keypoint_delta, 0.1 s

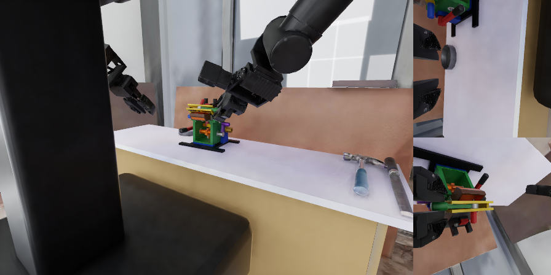R 38 88 715, -34 36 87, 31 -83 47, 15. L -229 105 816, 37 71 60, -86 1 52, 31. Camera 231, 0 25 97, 100 0 0

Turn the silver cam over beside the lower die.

R496495494501496503498505498 L500500500496500502504500498
